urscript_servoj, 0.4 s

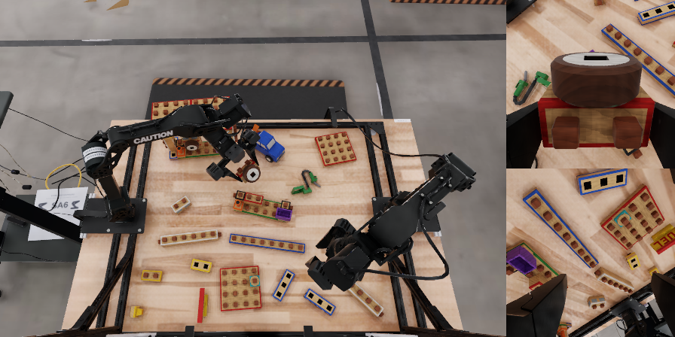R joints 38 90 87 -64 19 -107, -172 -140 247, 2 50 -87, -78 55 30, 59. L joints 24 102 90 -51 37 65, 77 34 223, -40 -57 -72, -69 70 -18, 63. Camera -296 6 1050, 42 1 -91, 0 -100 -1
servoj([0.6642, 1.5645, 1.5237, -1.1147, 0.3291, -1.8727]) # right
rq_move(67) # right
servoj([0.4159, 1.7862, 1.5686, -0.8866, 0.6483, 1.1296]) # left
rq_move(53) # left

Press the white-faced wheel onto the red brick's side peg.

rq_move(70) # right
servoj([0.2972, 1.9714, 1.7349, -1.0371, 0.3989, 1.4146]) # left
rq_move(98) # left
